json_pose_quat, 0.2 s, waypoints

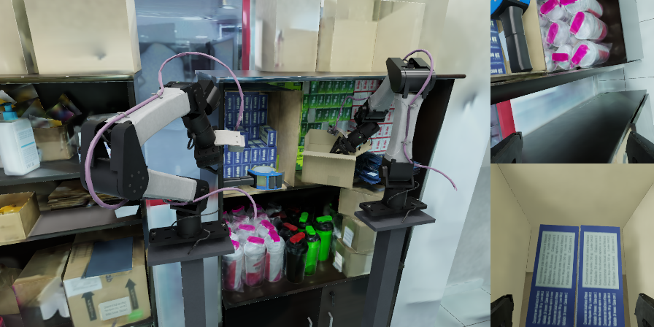R 319 -278 103, 39 60 -70, 84 -54 0, 73. L 114 218 183, 44 -36 -82, -85 13 -51, 61. Camera -695 352 460, 91 -25 -33, -26 -97 1
{"right": {"position": [0.319, -0.278, 0.103], "rotation": [0.187, -0.807, -0.443, -0.342], "gripper": 0.073}, "left": {"position": [0.114, 0.218, 0.183], "rotation": [0.063, -0.592, 0.749, -0.290], "gripper": 0.061}}

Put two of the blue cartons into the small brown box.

{"right": {"position": [0.314, -0.278, 0.146], "rotation": [0.209, -0.771, -0.434, -0.415], "gripper": 0.072}, "left": {"position": [0.112, 0.197, 0.188], "rotation": [0.075, -0.501, 0.805, -0.309], "gripper": 0.060}}
